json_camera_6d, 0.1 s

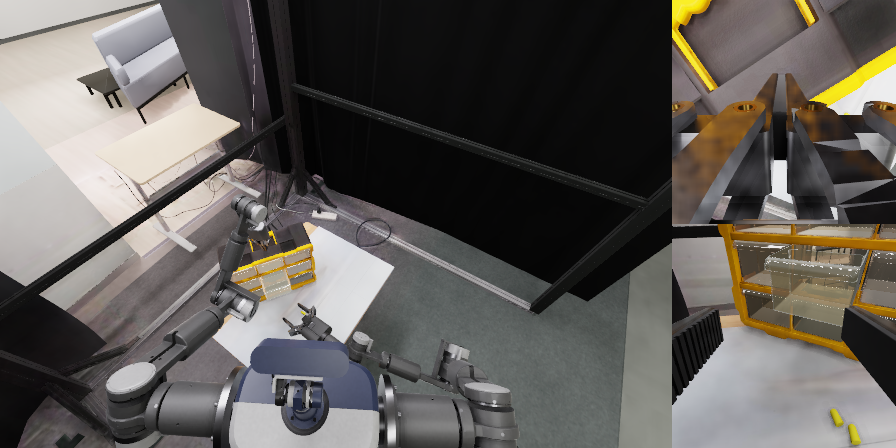R -184 360 1221, -72 -31 61, 66 -57 49, 75. L -293 96 1230, 4 49 87, 99 12 -11, 0. Camera 1355, 0 -65 -76
{"right": {"position": [-0.184, 0.360, 1.221], "rotation": [-0.197, -0.759, -0.621, 0.661, -0.571, 0.487], "gripper": 0.075}, "left": {"position": [-0.293, 0.096, 1.230], "rotation": [0.162, -0.865, 0.476, 0.986, 0.124, -0.110], "gripper": 0.000}}

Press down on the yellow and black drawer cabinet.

{"right": {"position": [-0.184, 0.359, 1.221], "rotation": [-0.197, -0.759, -0.621, 0.661, -0.571, 0.487], "gripper": 0.072}, "left": {"position": [-0.293, 0.096, 1.230], "rotation": [0.162, -0.865, 0.476, 0.986, 0.124, -0.109], "gripper": 0.000}}
